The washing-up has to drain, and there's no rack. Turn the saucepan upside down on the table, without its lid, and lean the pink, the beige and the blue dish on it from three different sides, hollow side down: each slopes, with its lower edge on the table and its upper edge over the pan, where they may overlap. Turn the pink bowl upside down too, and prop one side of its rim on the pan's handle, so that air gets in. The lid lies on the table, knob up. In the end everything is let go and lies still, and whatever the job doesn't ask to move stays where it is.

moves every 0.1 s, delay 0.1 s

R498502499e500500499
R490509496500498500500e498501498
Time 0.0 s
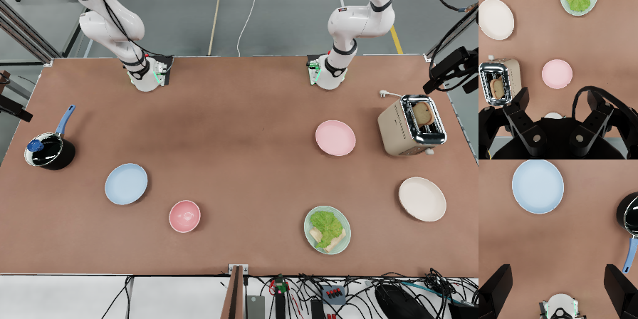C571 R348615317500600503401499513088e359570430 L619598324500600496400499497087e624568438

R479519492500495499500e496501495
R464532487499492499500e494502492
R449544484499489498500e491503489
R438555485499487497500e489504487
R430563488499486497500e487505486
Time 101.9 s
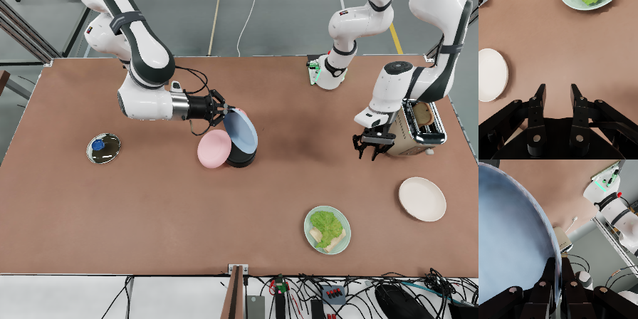C571 R493656353582549529503445583008e384574429 L630694318515586452410532529040e627568436

R538510500519498502493 L545515489504503489500
R534510497516499502493 L538513491503502491500
R535512496516500501493 L538514490504503491500
R538511496518501501493 L540516489504503491500
R541510498521501500493 L545517488505504490500
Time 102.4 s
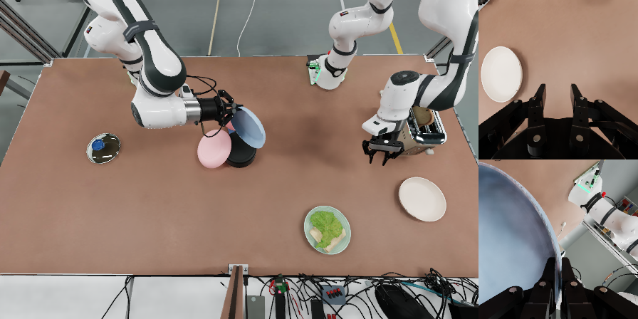C571 R500657357579546541502432574008e391578424 L644698314522586454414539533040e630570429

R536510496518502500493 L537514490504504492500
R537512495518502500493 L538516490505505491495
R537513496519503500493 L539517489505506490495
R540513498522503500493 L544519488506507489500
R535512496518502500493 L536515490505505491500
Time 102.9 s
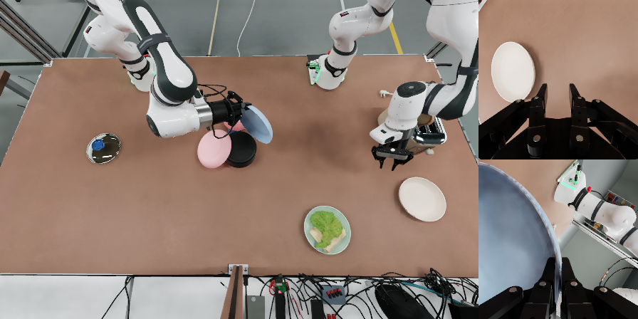C571 R508658359578540549503420560008e397583420 L657703311528586457420546539035e634574422

R535515496519502500493 L537517489506506491500
R536516496520503500493 L538519488506507491500
R538517497522504500493 L543521487507508490500
R533516496518504500493 L535517490506507492500
R533518497519504500493 L536519489506507492500
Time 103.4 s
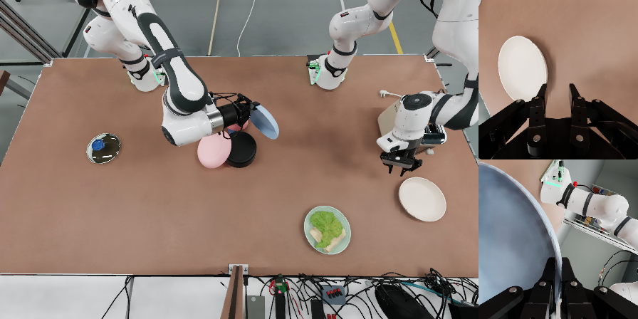C571 R516661362577532555505411545008e403589415 L670710307533585460427551547035e637578414

R532517497519504500493 L535519489507507492500
R531516497520504500493 L534519489506507492500
R529517496518504500493 L532517490506507493500
R525515494515504500493 L525513492505505494500
R525515495515504500493 L516508495504504496500
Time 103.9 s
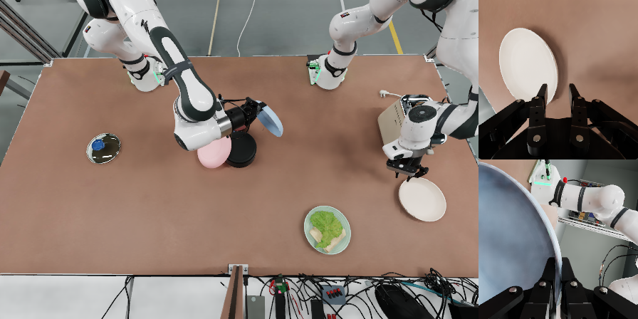C571 R523665364578525557508405531008e407594412 L681716303537585463435553555035e641584407

R524514495515504500493 L510503498502502497500
R524514496515504499493 L506500500502502498500
R523514495515504499493 L505498502
R521514495514504499493 L505498502
R520514494514504499493 L505498503
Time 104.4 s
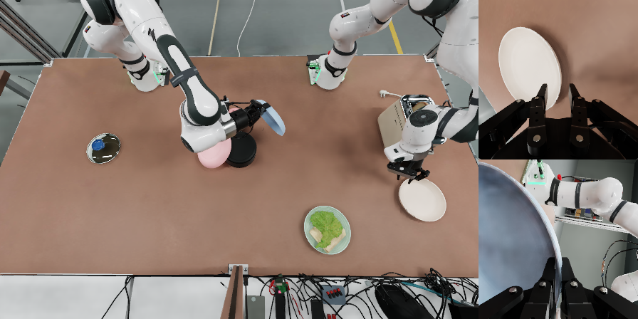C571 R527668365579521558510403522008e409597411 L683718301538585463437553557035e643586404

R520513494513504499493 L504498503
R520513494513504499493 L502498502
R518511493511504499493 L500498502
R516509493510503499493 L499498501
R514508492509503499493 L498498501
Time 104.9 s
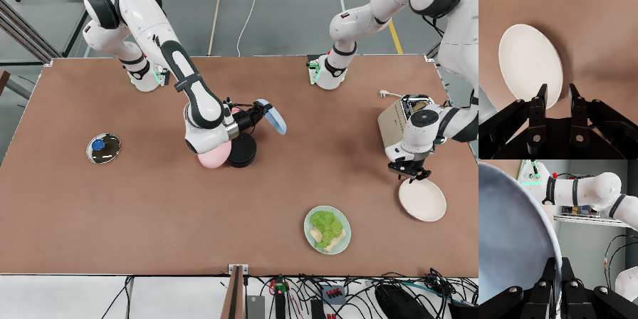C571 R529670366580518558512402515008e411599410 L685718302538585464439553559035e643586404

R513507492508503499493 L499498501
R513507492508503498493 L499498501
R512507492507503498493 L500498501
R510509493506502499493 L500498501
R507509495504501499493 L500498501
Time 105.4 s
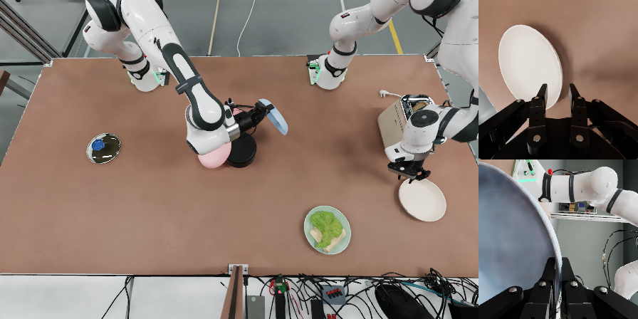C571 R531670365581515557511401511008e411601409 L684718302538585464438553558035e643586404

R504506497 L500499502
R502502499 L499499502
L499500502
R499496501 L499500502
R499497502 L499501502
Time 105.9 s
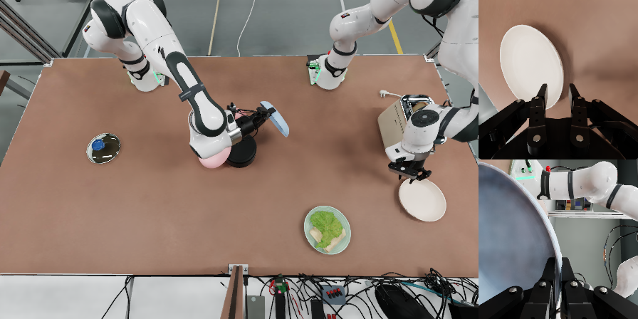C571 R533672364581513557510401507008e413605407 L685718302538585464438553558035e643586405

R498498502 L499501502
R498499502 L499501502
R498499502 L499501502
R498499502 L499500502
R498499502 L499500502
R498499502
R498500502
R498501503
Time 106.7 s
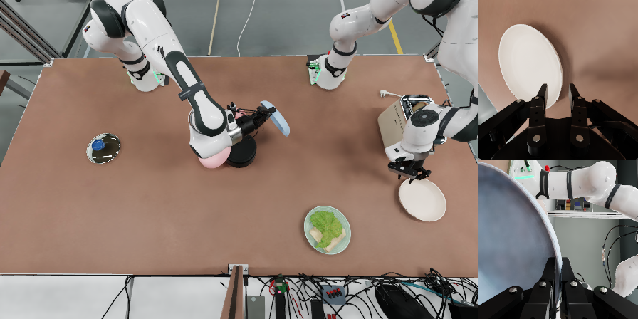C571 R533671363581513557510401508008e413604407 L684718302538585464438553558035e643586405

R498502502
R498502502
R499501502
R500501501
hold
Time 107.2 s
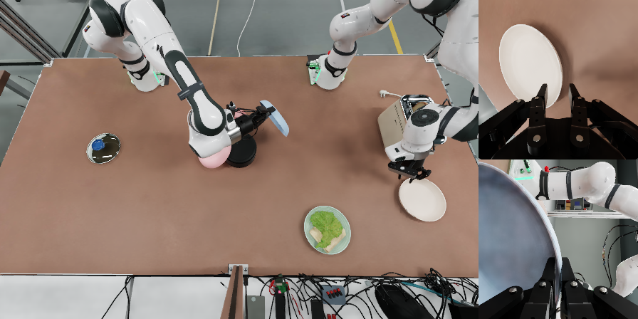C571 R532671364581512557510401507008e412604407 L684718302538585464438553558035e643585405

hold
R500502499
R500502499
R500517499 L504509496
R500532500500500499493 L507517492
R500535500 L508519491
R502538499 L511526487
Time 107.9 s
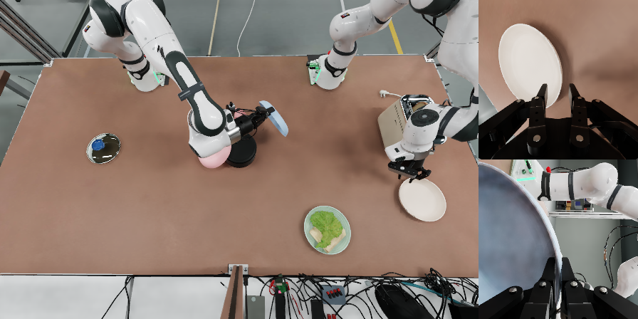C571 R532674365581513557511401507008e413604407 L685718303538585464438552558035e643586405

R504536498 L514530482
R505529497 L514530479
R506523495501501497493 L513529477
R507516494501501497493 L510526478
R508511493501501497493 L508522479497501500500
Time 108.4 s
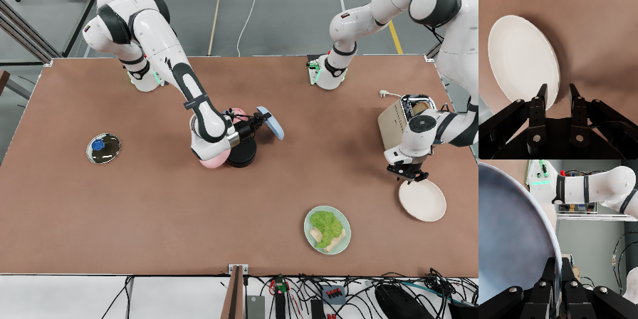C571 R530687366581515557512401508008e415608406 L688725302539586466438552559035e645590401

R508507492501501497493 L507518481497501500500
R509506492501501497493 L506516482497501501500
R509506492501501497493 L504513484497502501500
R509506492501501497493 L503511485497502501500
R508506492501500497493 L502510486497501501500
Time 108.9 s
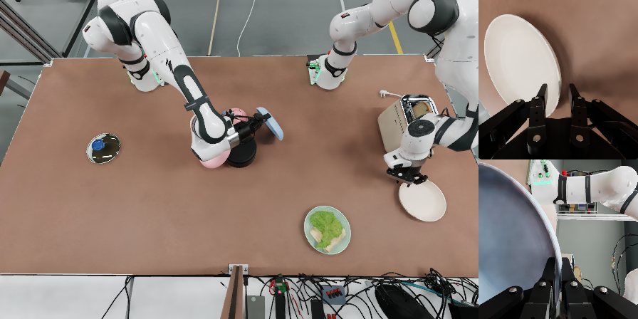C571 R530688366581514557512401508008e415609405 L690728300539585466438552559035e646593398

R508506492501500497493 L502510487
R503506490497500503514 L502510487
R496507489493500509513 L502509489
R489512487489500515521 L501507491499501500465
R481514489487499520510 L501504494500501500465
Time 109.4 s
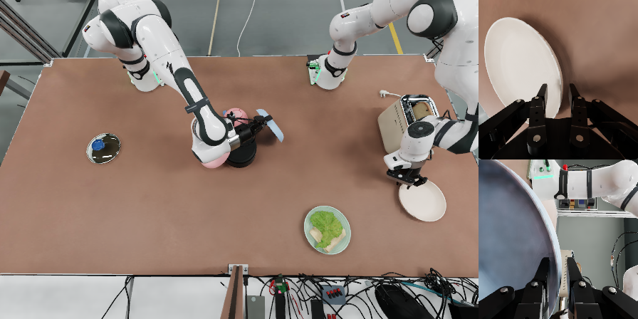C571 R531689363582516555513401509020e416611404 L690730298538585464438553558035e646595396

R474517488486498523513 L500500497500500499466
R469519487486499524506 L500497500500500500482
R467521488486499524512 L500496501500500500493
R467524489486499524506 L501496502500500500493
R468520491488499522505 L501496502500500500493
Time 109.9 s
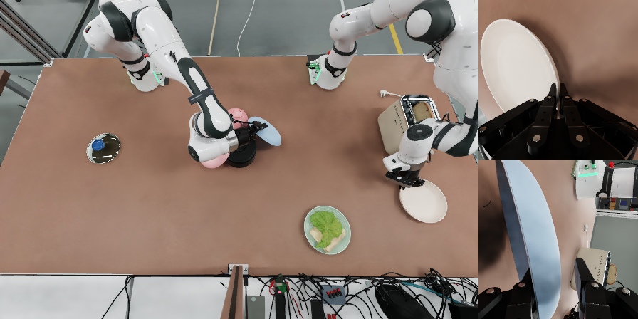C571 R525699356575543551534410526038e417609407 L690732296538585464438553558007e647597394

R470516492489500519500e497483514 L500496502
R470508492492500515500e495482511 L500496502
R469503492494500513500 L500496502
R469497493496500510500 L500496502
R469494493496500509500 L500497502
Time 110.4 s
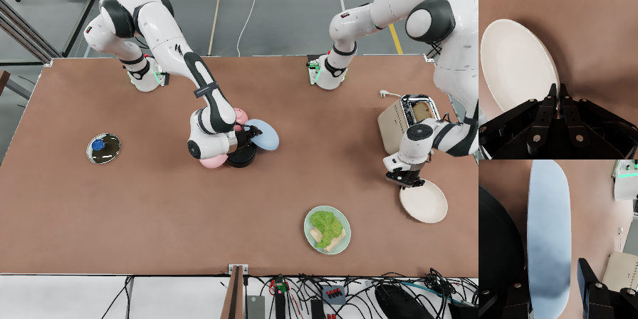C571 R519706352566560545548420536041e418608410 L690731296538585464438553558007e647597394

R469490494497501508500 L500498503
R471488496498501507500 L500499504
R474486498499501506500 L499500504
R476485500499500505500 L499501504
R477485501500500505500 L499501504
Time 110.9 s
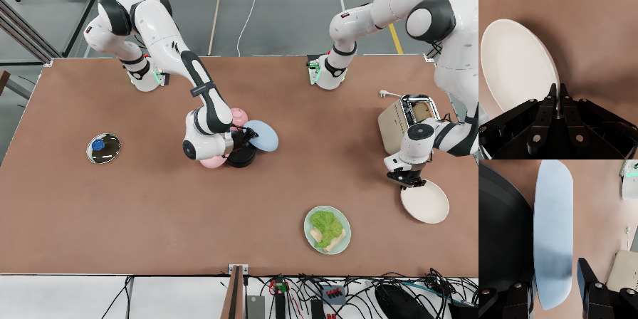C571 R515705348565563543551422538041e416606410 L690730296539585463438553558007e647597395

R477485502500500505500 L499500504
R477485502501500505500 L499500503
R479487504501499505500
R480488505501499504500
R481489507501499504500
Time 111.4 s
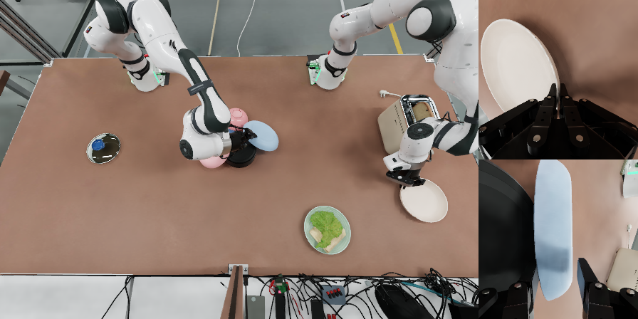C571 R513704346564564542551423538041e416605410 L690731297538585464438553558007e646596395

R481490507501499504500
R482490507501499504500
R482489507501499504500
R485489506501499503500
R490491505
